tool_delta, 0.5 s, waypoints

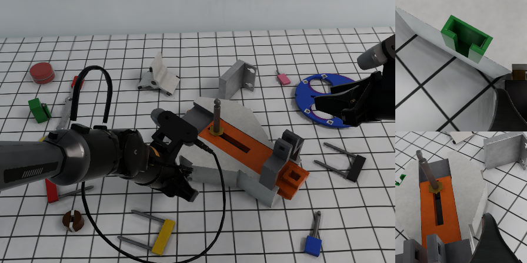R 198 401 394, -64 53 55, 73 19 66, 41. L -47 551 348, 32 86 40, 76 2 -65, 24. Camera 581, -2 77 63, 100 2 0

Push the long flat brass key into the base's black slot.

R500500500500500500499 L507500504500499500496
